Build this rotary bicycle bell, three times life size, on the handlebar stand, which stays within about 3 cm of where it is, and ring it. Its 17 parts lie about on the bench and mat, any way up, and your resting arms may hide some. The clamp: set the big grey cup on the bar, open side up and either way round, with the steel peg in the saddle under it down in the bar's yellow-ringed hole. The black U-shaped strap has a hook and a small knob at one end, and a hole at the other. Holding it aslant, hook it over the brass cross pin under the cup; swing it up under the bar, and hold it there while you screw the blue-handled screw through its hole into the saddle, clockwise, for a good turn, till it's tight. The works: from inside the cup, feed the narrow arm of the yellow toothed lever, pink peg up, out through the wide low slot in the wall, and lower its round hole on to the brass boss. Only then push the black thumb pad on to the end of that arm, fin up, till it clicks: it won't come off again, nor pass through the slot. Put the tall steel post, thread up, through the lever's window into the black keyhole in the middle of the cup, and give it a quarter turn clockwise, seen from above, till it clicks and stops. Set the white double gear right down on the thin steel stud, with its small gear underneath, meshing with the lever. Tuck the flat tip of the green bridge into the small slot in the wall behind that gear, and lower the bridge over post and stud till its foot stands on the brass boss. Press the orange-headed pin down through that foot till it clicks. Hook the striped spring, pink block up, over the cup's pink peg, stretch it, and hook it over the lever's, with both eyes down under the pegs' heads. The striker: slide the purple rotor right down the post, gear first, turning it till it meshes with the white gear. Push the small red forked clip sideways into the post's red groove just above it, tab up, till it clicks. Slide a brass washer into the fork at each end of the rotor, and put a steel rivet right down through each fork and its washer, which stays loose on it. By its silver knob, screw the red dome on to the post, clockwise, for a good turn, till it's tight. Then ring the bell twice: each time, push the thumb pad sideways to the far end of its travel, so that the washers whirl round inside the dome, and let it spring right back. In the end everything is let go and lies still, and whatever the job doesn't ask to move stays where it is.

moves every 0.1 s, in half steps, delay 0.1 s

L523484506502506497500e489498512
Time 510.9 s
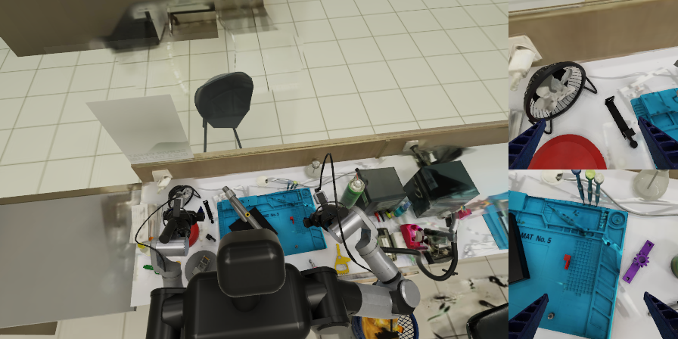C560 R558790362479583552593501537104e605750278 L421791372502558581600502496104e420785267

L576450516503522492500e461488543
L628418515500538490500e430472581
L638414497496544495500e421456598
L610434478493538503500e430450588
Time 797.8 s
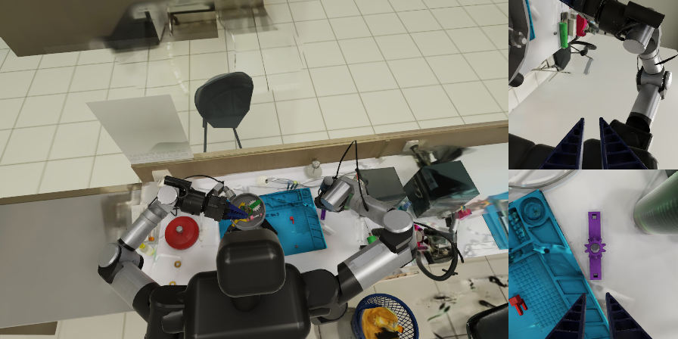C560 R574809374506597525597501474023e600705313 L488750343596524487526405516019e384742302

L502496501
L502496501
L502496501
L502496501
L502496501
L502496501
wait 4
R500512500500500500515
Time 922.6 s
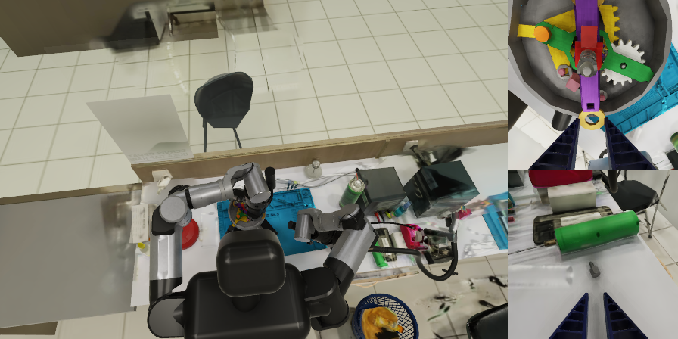C560 R604826337585550487485500401018e581734330 L500777354503600501548498588029e436704329

L493502503
hold
hold
hold
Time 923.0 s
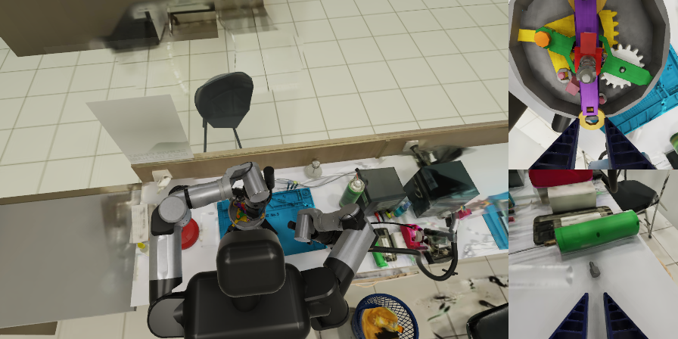C560 R604826337585550487485500401018e581734330 L499777354503600501547498588029e436704329

hold
L494502501
L491502503
L489500505
L491500503
L489502505
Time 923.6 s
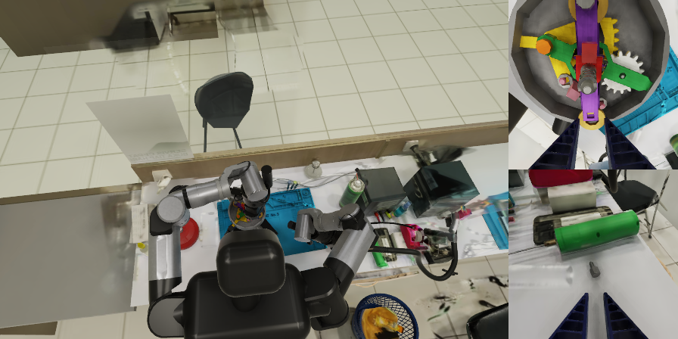C560 R604826337585550487485500401018e581734330 L497777356504600501547498588029e434704329

L488502504
L492502502
hold
hold
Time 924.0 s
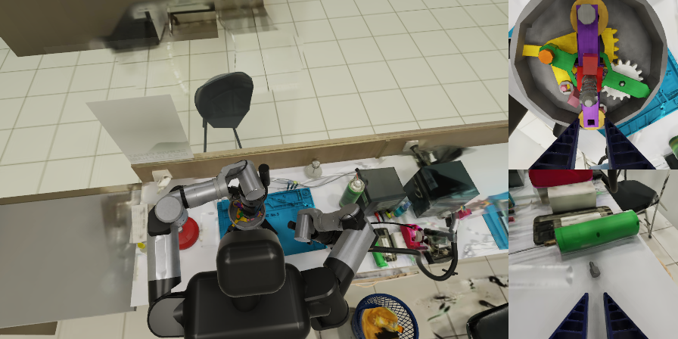C560 R604826337585550487485500401018e581734330 L496777356504600501547498588029e433704329

hold
R500500500500500500512 L501500498500500500514
R500500500500500500512 L501500498500500500509
R500500500500500500507 L502500501500500500507
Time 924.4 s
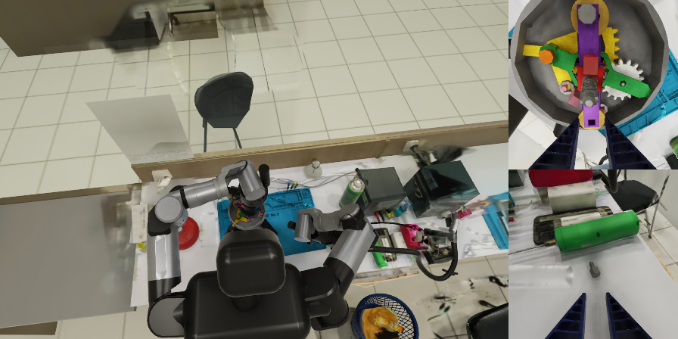C560 R604826337585550487485500401029e581734330 L496778356503600501547498588038e433704329

hold
hold
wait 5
L498460499e498482496
L495374489499502497500e499442484
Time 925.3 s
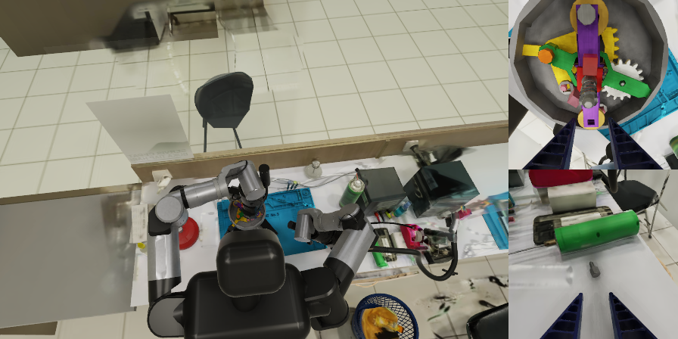C560 R604826337585550487485500401030e581734330 L495772355503600499548499588038e433699327

L497304476501504496500e498410472
L498332474503506495500e502422472
L504422483502504497500e500464486
L501482496
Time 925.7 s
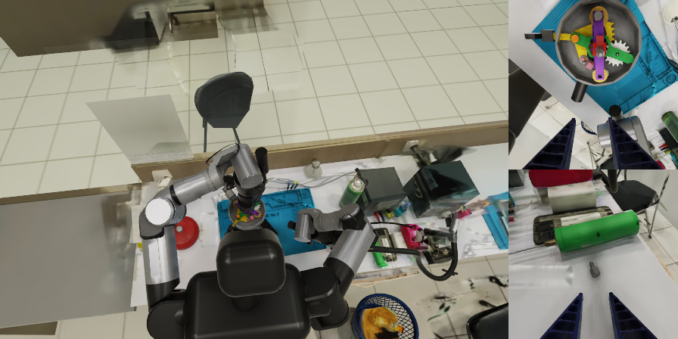C560 R604826337585550487485500401030e581734330 L494747351505600500550497586038e433691324

hold
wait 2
L492506509499496497500e489506502
L462528534499488494500e459520506
L419562566501474491500e421540506
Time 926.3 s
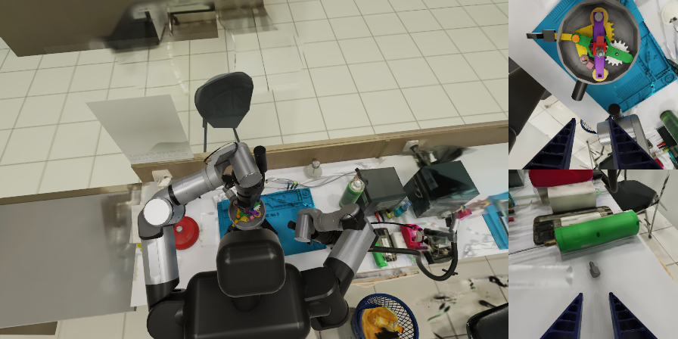C560 R604826337585550487485500401030e581734330 L489750356508600501544496590038e425694324

L371598582500464493500e389558499
L331632573499458494500e369570486
L298656551497454498500e358576463
L278670513495454504500e363572442
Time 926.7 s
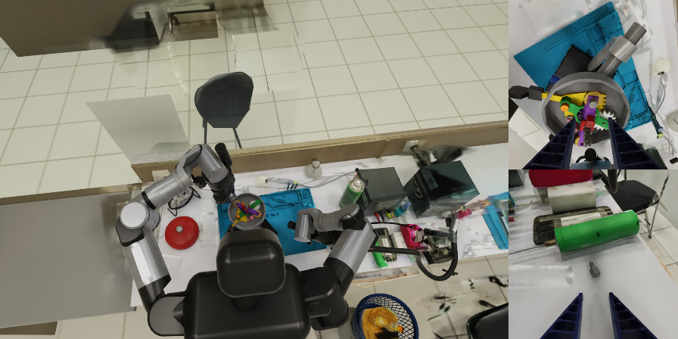C560 R604826337585550487485500401030e581734330 L453777370510599505515494599038e402705318

L276670473492458509500e375562424
L291654437490464510500e395548416
L321626421492472512500e417532416
L366592423493480510500e441518431
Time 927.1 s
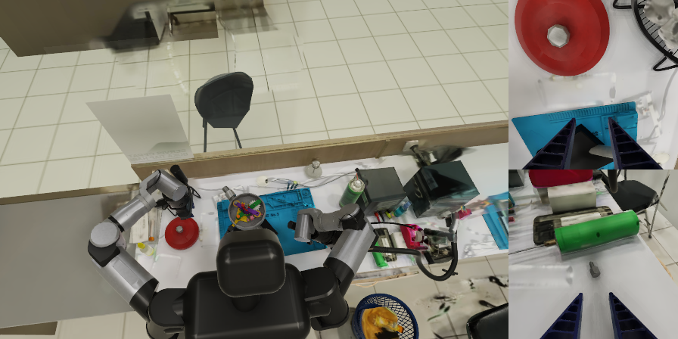C560 R604826337585550487485500401030e581734330 L413805360502600502490499600038e382714305

L422554444495490507500e467508456
L471522475e488502482
L498506496
hold
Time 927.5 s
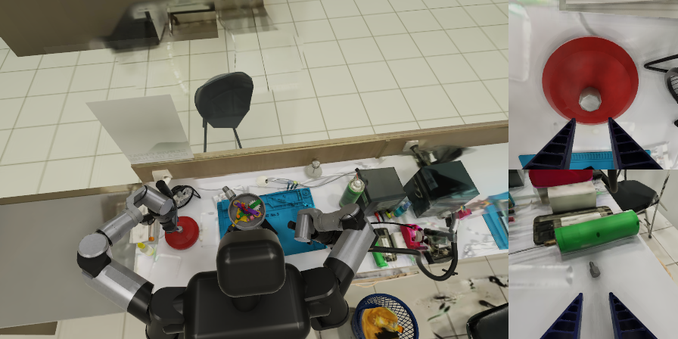C560 R604826337585550487485500401030e582735329 L406810355500600500487500599038e377715299

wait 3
R519512496e507506493
R556532492e525516478
R569536487498498499500e528518473
R540518488e516510484
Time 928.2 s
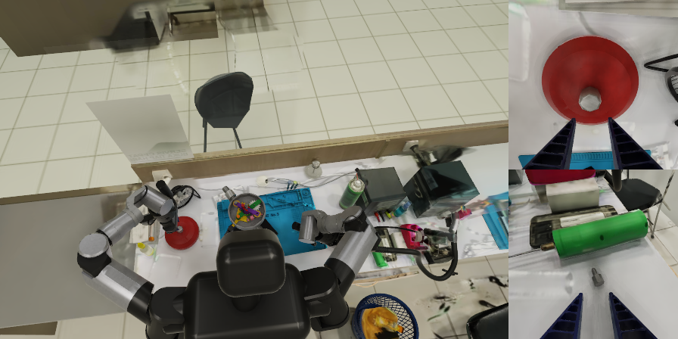C560 R613831336586550488487500401030e583736327 L406810355500600500487500599038e378715299

R508506496
R500502500
hold
hold
R500500500500500500470
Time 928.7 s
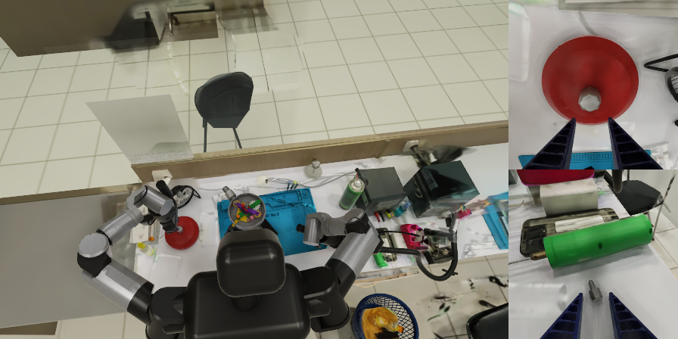C560 R614832336586550488487500401030e585737326 L406810355500600500488500599038e378715299

R500500500500500500470
R500500500500500500484
R500500500500500500487
R500500500500500500487
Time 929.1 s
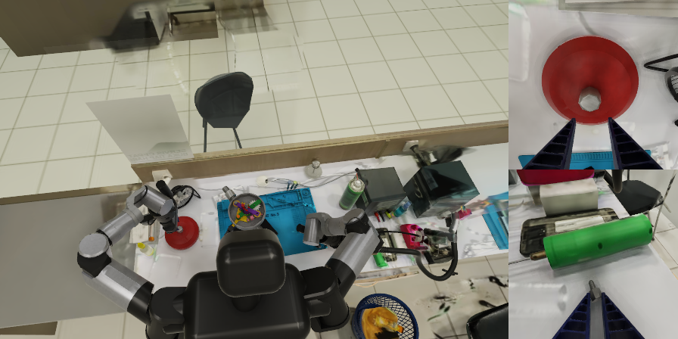C560 R614831336586550488487500401014e586735325 L406810355500600500488500599038e378715299

R500500500500500500487
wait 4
R500488500e506494499
R498460499e520476492
R498428499e535456485
R495408504502498501490e541446479
R497412505504496501490e537448477
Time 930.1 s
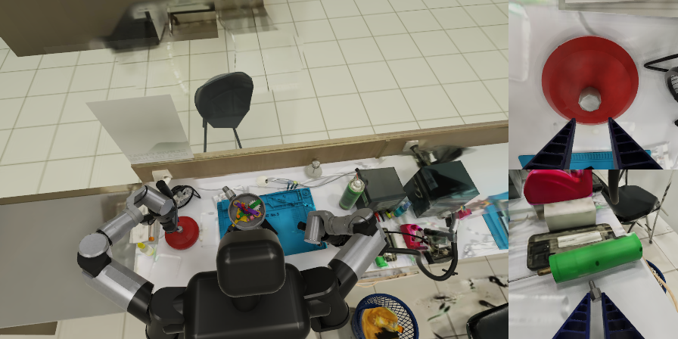C560 R615818335586549488486500401014e590731323 L406810355500600500488500599038e378715299

R495440504e523464484
R496474502e509486494
R496494502
hold
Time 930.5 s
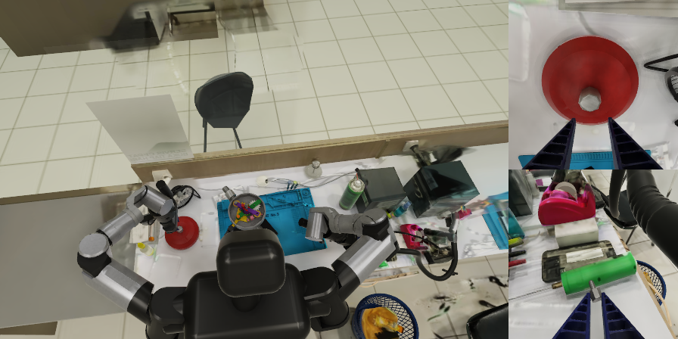C560 R614811336586550490488502401014e594725321 L406810355500600500488500599038e378715299

hold
hold
R492502502499500502490e499500502
R474504509499502509490e497498505
R445506520498506521490e492494509
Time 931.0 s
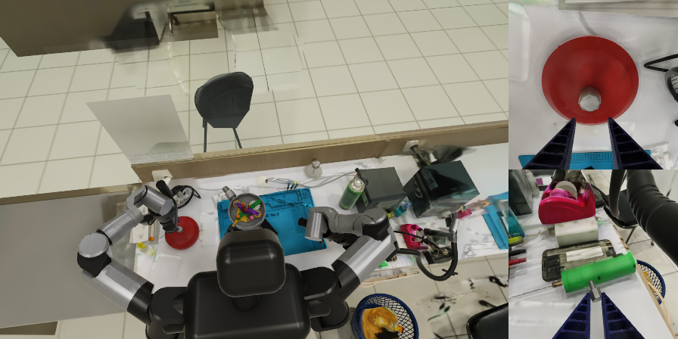C560 R610812336583554488487499401014e593725322 L406810355500600500488500599038e378715299

R415506536499506530490e489490512
R385502547499504540490e486488517
R359492554499504550490e483484518
R335478561499502558490e483480518
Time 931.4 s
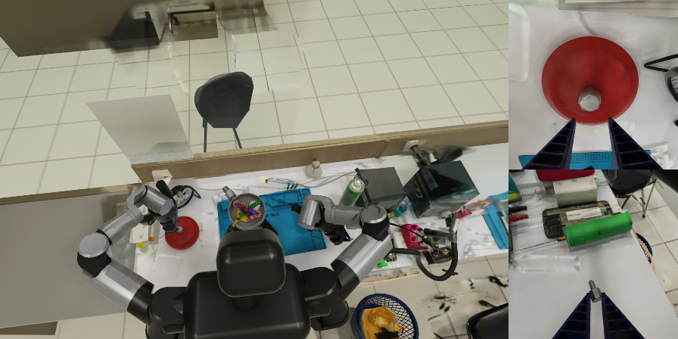C560 R585811344562577483485491402014e591722325 L406810355500600500488500599038e378715299

R313458564499496565490e479478520
R298434561500492570490e480476518
R292408556504488573490e481476516
R291384546505484574490e483476515
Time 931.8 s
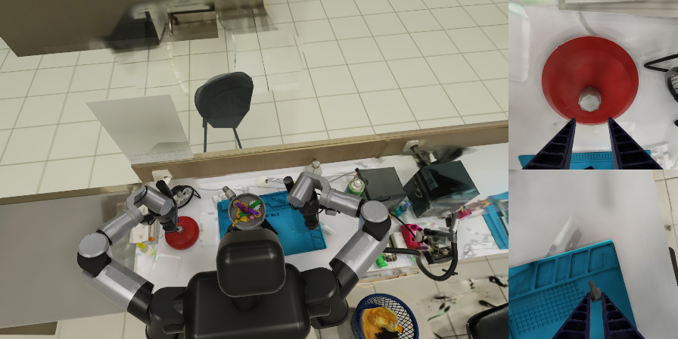C560 R549800353524596484496485401014e587718328 L406810355500600500488500599038e378715299

R302364531505478574490e484476513
R322350519507476571490e485476511
R346346506508478563490e487478508
R372352495508478556490e487480508
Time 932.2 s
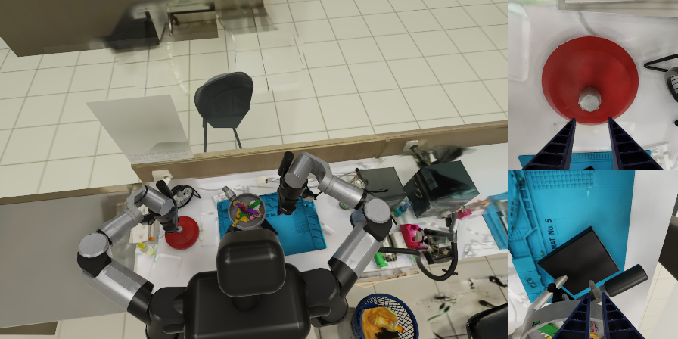C560 R511770356476596487519491402014e584714330 L406810355500600500488500599038e378715299

R403370489507480546490e491484506
R435400489506486533490e493488503
R461440493505492521490e496494502
R485476497502498508490e500498500
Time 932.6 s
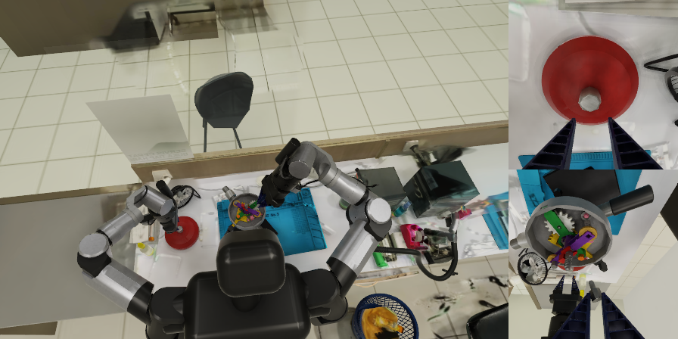C560 R496749354454588487530502405014e583711331 L406810355500600500488500599038e378715299

R496494499
hold
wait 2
R497542508e503518499
R500622514e512554493
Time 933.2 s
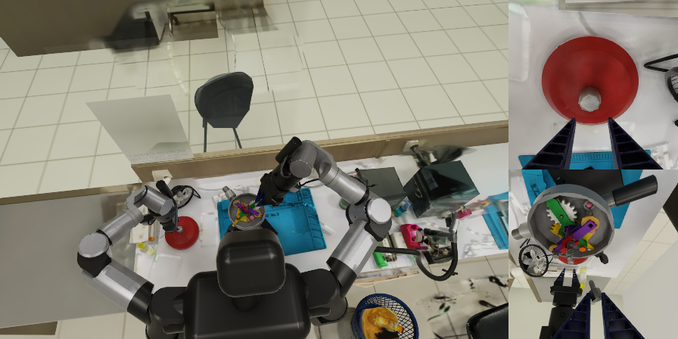C560 R495755356453587488530503405014e583715330 L406810355500600500488500599038e378715299

R504648505e516566491
R505584493e509536494
R499518497
hold
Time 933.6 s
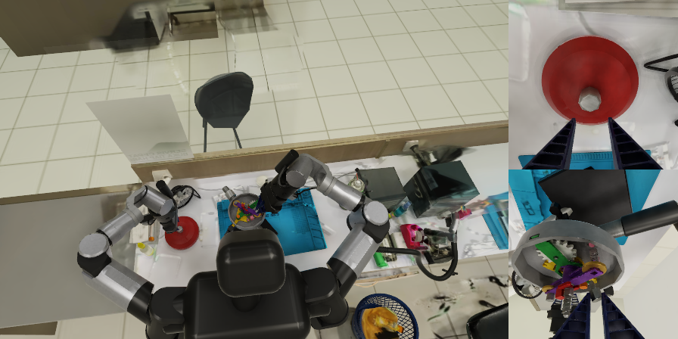C560 R496770356454588487530501405014e584720330 L406810355500600500488500599038e378715299

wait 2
R499502502500502500490
R499504502
R502508501
R502508501498500499490
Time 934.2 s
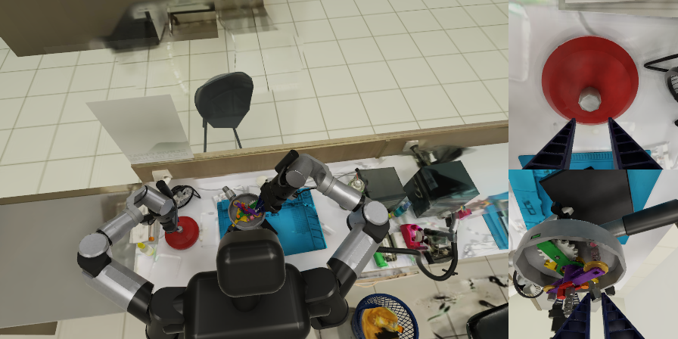C560 R496770356453587487529502404014e584721330 L406810355500600500488500599038e378715299

R500510500
R500508500
hold
hold
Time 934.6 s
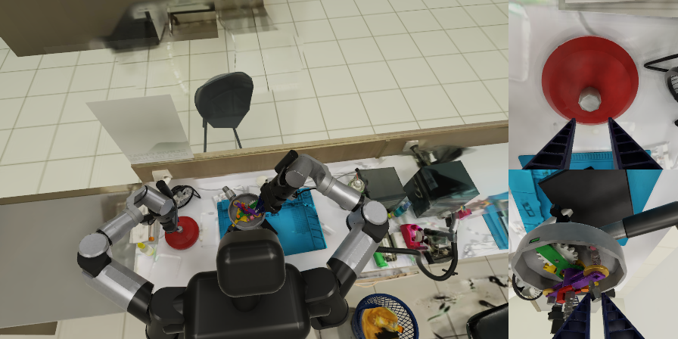C560 R496772356454588487529501404014e584721330 L406810355500600500488500599038e378715299

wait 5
R500502500
R500506500
R500506500
R500506500497500501490
R500506500
R501504498
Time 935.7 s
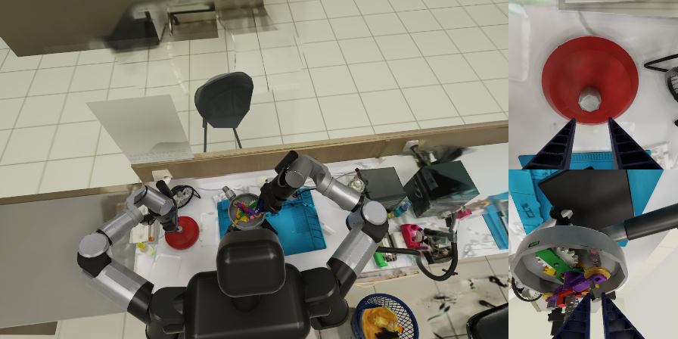C560 R496773357453587486529500404014e584722330 L406810355500600500488500599038e378715299

R501506498
R501510498
R501510498
R504508498
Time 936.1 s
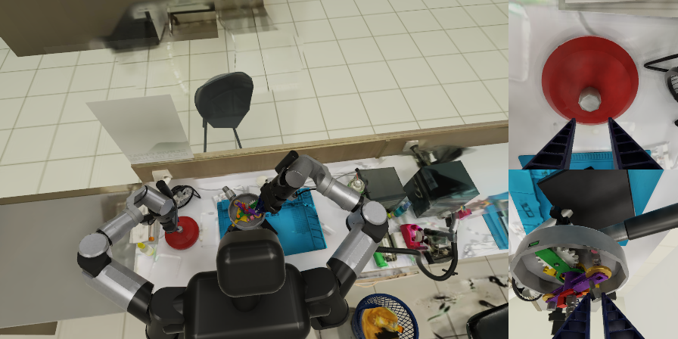C560 R495773357453587486529501404014e584722330 L406810355500600500488500599038e378715299

R504508498
R504508498
R504508498
R504508498
R504508498
R502508497
R504508498
R504508498
R504508498
R504508498
R504508498
R504508498
R502504497
R502500497
R504494498
R504490498
R500492500
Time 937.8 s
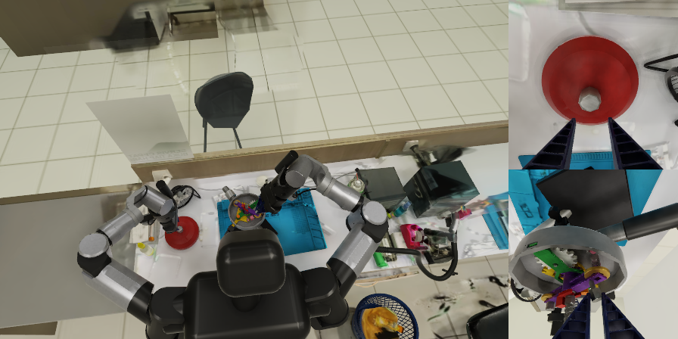C560 R496772356454587485530500405014e584722330 L406810355500600500488500599038e378715299

R499496502
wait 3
R500500500
R500502500
R500506500499502502490
R500508500
